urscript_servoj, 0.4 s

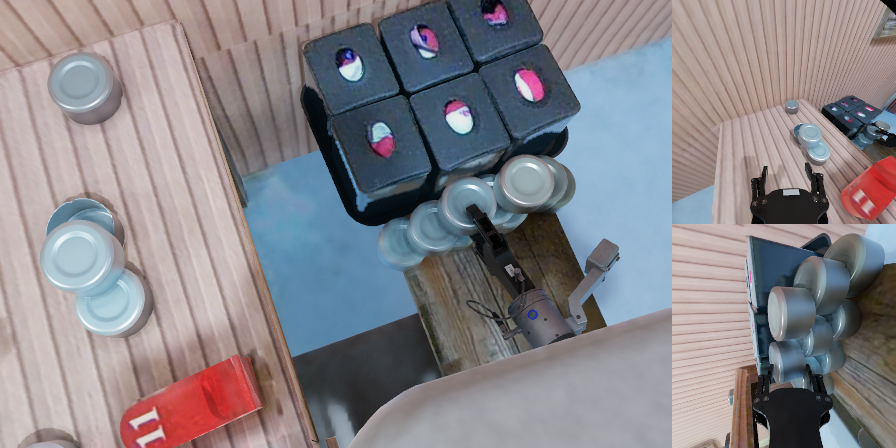R joints -18 23 -41 -60 127 -19 40, 291 -202 -153, 92 12 -37, -37 -5 -93, 57. L joints 44 16 -59 -120 -13 25 -68, 262 435 185, 77 -28 -57, -36 -93 -3, 70. Camera 128 73 862, 22 -8 -97, -32 -95 0
servoj([-0.3160, 0.4030, -0.7232, -1.0513, 2.2112, -0.3236, 0.6949]) # right
rq_move(49) # right
servoj([0.7697, 0.2822, -1.0382, -2.0879, -0.2206, 0.4358, -1.1933]) # left
rq_move(0) # left

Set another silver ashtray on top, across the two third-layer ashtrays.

servoj([-0.3170, 0.4018, -0.7254, -1.0490, 2.2122, -0.3246, 0.6977]) # right
rq_move(1) # right
